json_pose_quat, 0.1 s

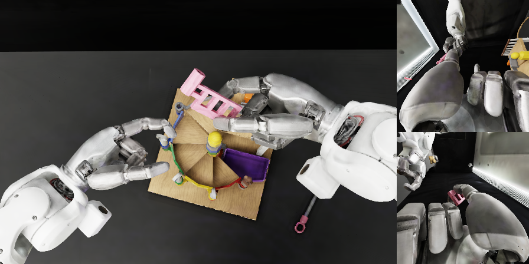R 397 14 467, -27 96 5, -69 -23 69, 4, tips -43 -88 190, -41 -98 190, -26 -77 96, -8 -80 90, 10 -86 79. L 365 86 348, -7 -99 12, 84 -12 -53, 55, tips -53 64 197, -52 129 197, -25 79 99, -6 81 93, 14 87 84. Camera 260 33 1030, 20 0 -98, 2 -100 0
{"right": {"position": [0.397, 0.014, 0.467], "rotation": [0.191, -0.355, 0.589, 0.700], "gripper": 0.004, "thumb": [-0.043, -0.088, 0.190], "index": [-0.041, -0.098, 0.190], "middle": [-0.026, -0.077, 0.096], "ring": [-0.008, -0.080, 0.090], "little": [0.010, -0.086, 0.079]}, "left": {"position": [0.365, 0.086, 0.348], "rotation": [0.337, 0.339, 0.572, -0.667], "gripper": 0.055, "thumb": [-0.053, 0.064, 0.197], "index": [-0.052, 0.129, 0.197], "middle": [-0.025, 0.079, 0.099], "ring": [-0.006, 0.081, 0.093], "little": [0.014, 0.087, 0.084]}}

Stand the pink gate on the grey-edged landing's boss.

{"right": {"position": [0.397, 0.017, 0.457], "rotation": [0.149, -0.250, 0.578, 0.763], "gripper": 0.000, "thumb": [-0.043, -0.087, 0.190], "index": [-0.040, -0.098, 0.190]}, "left": {"rotation": [0.338, 0.340, 0.571, -0.666], "gripper": 0.058, "thumb": [-0.053, 0.064, 0.196], "index": [-0.052, 0.128, 0.197]}}
